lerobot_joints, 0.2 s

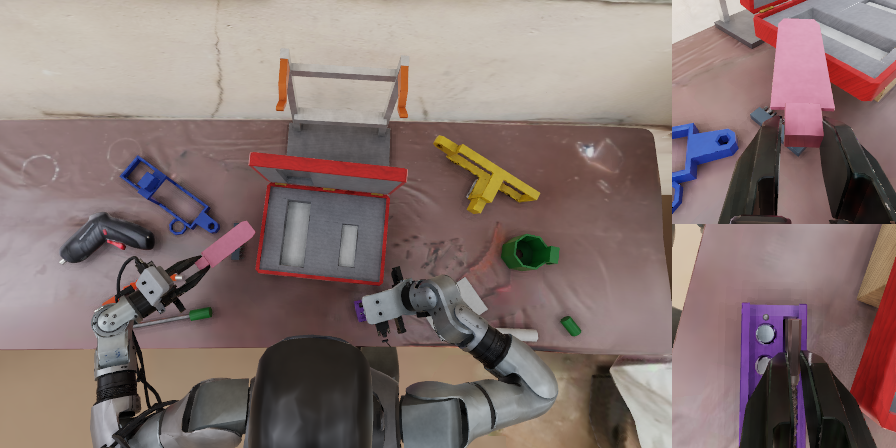R joints -21 -65 29 -43 3 30 67, 142 -95 63, -12 50 -86, 96 27 2, 5. L joints 26 58 25 -2 -46 -8 -63, 201 246 111, 62 -70 -35, -75 -66 -1, 20. Camera 158 2 860, 17 -1 -98, 4 -100 2
{"right_j1.pos": -21.2, "right_j2.pos": -64.6, "right_j3.pos": 28.7, "right_j4.pos": -42.5, "right_j5.pos": 2.8, "right_j6.pos": 29.5, "right_j7.pos": 67.2, "right_grip.pos": 6, "left_j1.pos": 25.6, "left_j2.pos": 58.4, "left_j3.pos": 24.5, "left_j4.pos": -1.9, "left_j5.pos": -46.5, "left_j6.pos": -8.4, "left_j7.pos": -62.9, "left_grip.pos": 24}

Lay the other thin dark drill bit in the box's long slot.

{"right_j1.pos": -21.1, "right_j2.pos": -63.8, "right_j3.pos": 30.3, "right_j4.pos": -41.0, "right_j5.pos": 1.4, "right_j6.pos": 28.4, "right_j7.pos": 66.5, "right_grip.pos": 0, "left_j1.pos": 25.6, "left_j2.pos": 58.4, "left_j3.pos": 24.5, "left_j4.pos": -1.9, "left_j5.pos": -46.5, "left_j6.pos": -8.4, "left_j7.pos": -62.9, "left_grip.pos": 0}
